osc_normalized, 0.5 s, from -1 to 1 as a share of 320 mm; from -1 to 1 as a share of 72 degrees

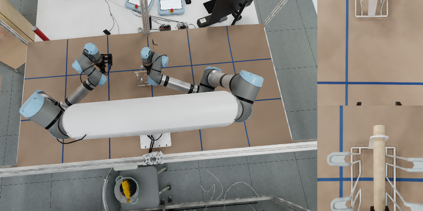R 491 4 191, -1 -1 -100, -100 0 1, 16. L 489 346 303, 0 0 -100, -100 1 0, 50. Camera -160 -26 1645, 23 -2 -97, -9 -100 -1

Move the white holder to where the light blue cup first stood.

[0.080, -0.322, 0.020, 0.000, 0.000, 0.000, 1.00, 0.000, 0.000, 0.000, 0.000, 0.000, 0.000, -0.15]
